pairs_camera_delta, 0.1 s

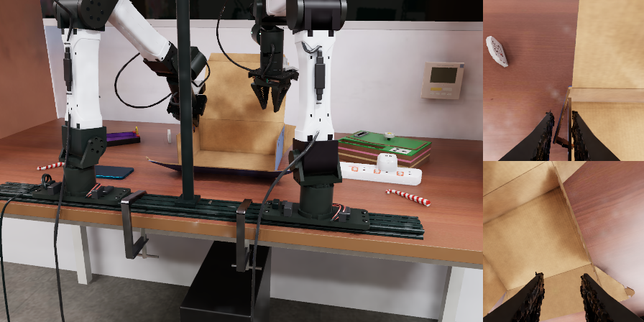R 75 -143 1086, 1 89 46, 82 26 -52, 31. L -141 -113 1228, 13 54 84, 98 8 -20, 15. Camera 367, 1 -95 -31

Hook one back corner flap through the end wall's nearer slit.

R: position x=+4 y=-30 z=+10 rotation rx=+0.5 ry=+7.4 rz=+11.4 grip=-1 | L: position x=-3 y=+0 z=+0 rotation rx=+0.1 ry=-0.8 rz=+0.8 grip=-3
